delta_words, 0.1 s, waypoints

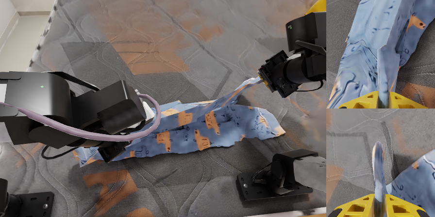R 318 391 389, 7 79 61, 61 45 -66, 9. L -79 423 211, 20 90 39, 60 20 -77, 9. Camera 572, 4 82 57, 100 -5 0

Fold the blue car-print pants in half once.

R right 17 down 49 near 34 tipaway 3 ccw 2 tipleft 3 close 5 L right 2 down 48 near 19 tipaway 10 ccw 2 tipleft 8 close 5
